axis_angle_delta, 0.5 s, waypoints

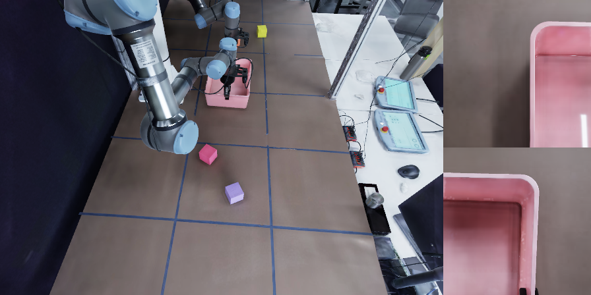R 378 -149 90, 0 0 -100, -2 -100 0, 7. L 382 165 91, 0 0 -100, -2 -100 0, 7. Camera 412 -1133 1017, -4 58 -82, 100 7 0

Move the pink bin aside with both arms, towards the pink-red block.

right position: -0.2 0.0 -0.2; gripper: 0.5
left position: -0.2 -0.1 -0.3; rotation: -0.45 -0.83 0.34 0.1; gripper: 0.5
